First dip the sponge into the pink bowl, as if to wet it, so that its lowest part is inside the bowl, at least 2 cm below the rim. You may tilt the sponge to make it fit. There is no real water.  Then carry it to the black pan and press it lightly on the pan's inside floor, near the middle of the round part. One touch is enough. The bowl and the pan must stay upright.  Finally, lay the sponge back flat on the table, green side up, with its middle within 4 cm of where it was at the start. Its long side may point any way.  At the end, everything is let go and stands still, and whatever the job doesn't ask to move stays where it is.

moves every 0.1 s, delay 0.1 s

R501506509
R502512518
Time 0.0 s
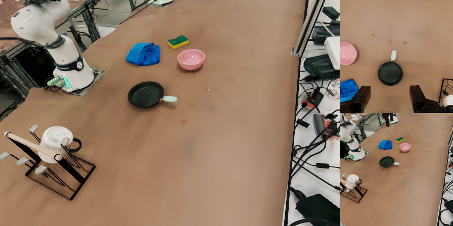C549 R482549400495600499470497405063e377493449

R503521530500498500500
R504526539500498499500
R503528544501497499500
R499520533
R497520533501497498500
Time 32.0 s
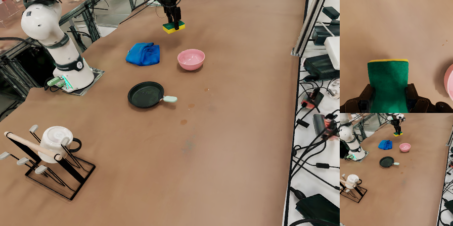C549 R490631517500600499548499412047e399501468

R513540521
R511540516
R510537511
R510535508
R508532507
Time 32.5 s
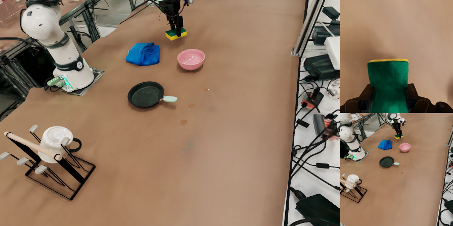C549 R492644521500600500548500412047e408507470

R508528506
R507523506
R507519506
R506517505
R506517505
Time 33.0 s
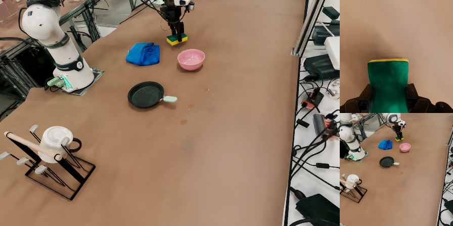C549 R492651522500600500548500412047e412510471

R506517505
R506517504
R506516504
R506513504
R505511504
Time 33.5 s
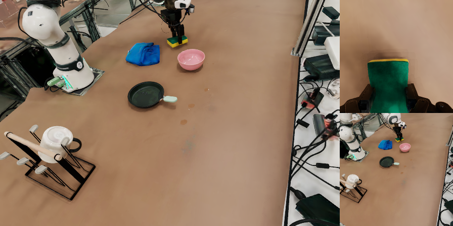C549 R492655522500600500548500412047e414512472

R505509505
R505508505
R505507504
R505507504
R505507504
R505508504
R505508504
R504507503
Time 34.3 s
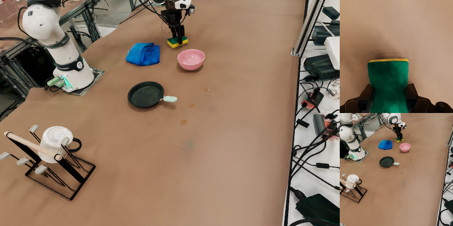C549 R493655522500600500548500412047e415512472

R504506502
R503505502
R503505502
R503505502
R503505502
R503505502
R502505501
R502505501
R502504501
R502503501
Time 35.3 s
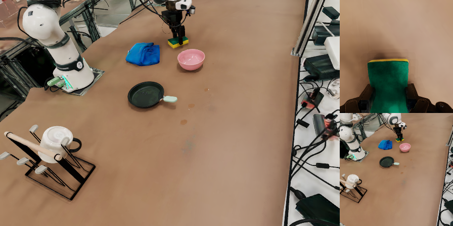C549 R493656523500600500548500412047e415513472

R502503501
R501503501
R501503501
R501503501
R501503501
R501503501500500500516
R501503500500500500516
R501502500500500500516
R501502500500500500513
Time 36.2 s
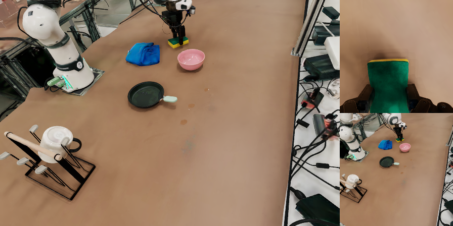C549 R493657523500600500548500412053e416513472

R501502501500500500507
R501502501
R501502501
hold
hold
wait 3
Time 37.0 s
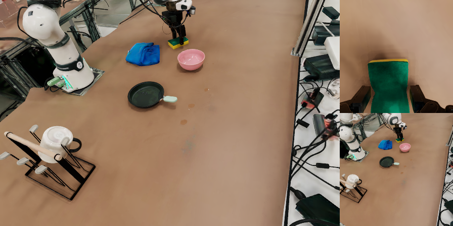C549 R493657523500600500548500412063e416514473

R497497498499500501500
R493494496499500503500
R493480496499500503500
R493466496499500503500
R492449496
R490438497
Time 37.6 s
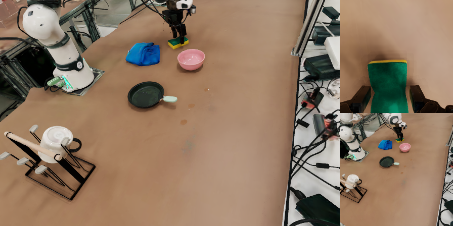C549 R494654523499600499548499412063e415513472

R488439497
R487445496500499503500
R486463495500499503500
R486479495500498504500
R486490495501498504500
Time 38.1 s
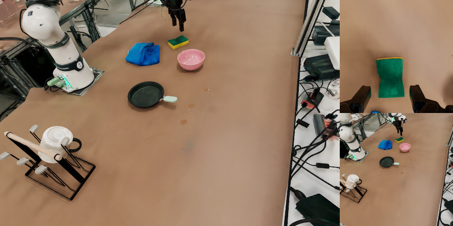C549 R495637523501600498546498411063e407506471

R486496496501498505500
R486497496501498504500
R486497497501498504500
R487497497501498504500
R487497497501498504500
R487497497501498504500
R487497497501498504500
R487497497501498504500
R489496497501498503500
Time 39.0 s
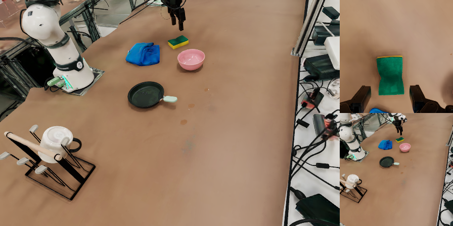C549 R494636523499600498547498412063e406506470

R491496497
R494496497
R495496498
R496496498
R497496499
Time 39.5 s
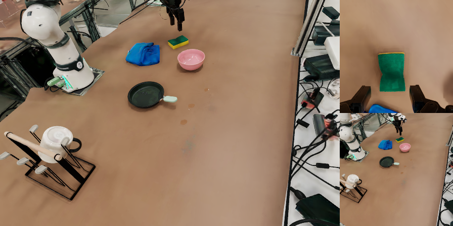C549 R493636523497600498548500412063e406505470

R497497498
R498498499
hold
hold
hold
